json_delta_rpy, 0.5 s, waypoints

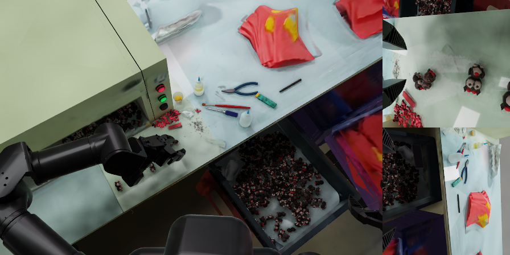R 261 -436 201, 76 31 -58, 39 -92 2, 94. L 430 86 59, 40 -38 -83, 73 69 3, 44. Camera 51 16 1142, 38 2 -92, 1 -100 -2

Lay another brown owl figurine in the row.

{"left": {"position": {"x": 40.0, "y": -10.1, "z": -2.8}, "rotation": {"roll": -5.3, "pitch": -1.7, "yaw": 27.9}, "grip": 0.47}}
